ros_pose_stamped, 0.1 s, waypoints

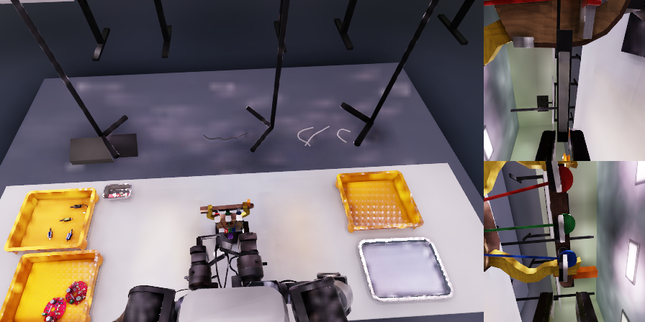R 324 -49 287, 100 5 1, -1 -8 100, 17. L 327 144 136, 99 6 -14, -14 -4 -99, 9. Camera -98 -22 1317, 57 -2 -82, -5 -100 -1
right_pose: {position: {x: 0.3237, y: -0.0488, z: 0.2873}, orientation: {x: 0.504, y: 0.490, z: 0.534, w: 0.470}}
right_gripper: {position: 0.0170}
left_pose: {position: {x: 0.3272, y: 0.1436, z: 0.1361}, orientation: {x: -0.558, y: 0.508, z: -0.456, w: 0.471}}
left_gripper: {position: 0.0091}

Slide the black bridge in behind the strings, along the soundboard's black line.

right_pose: {position: {x: 0.3236, y: -0.0491, z: 0.2867}, orientation: {x: 0.504, y: 0.489, z: 0.537, w: 0.468}}
right_gripper: {position: 0.0168}
left_pose: {position: {x: 0.3542, y: 0.1350, z: 0.1378}, orientation: {x: -0.508, y: 0.489, z: -0.492, w: 0.511}}
left_gripper: {position: 0.0000}
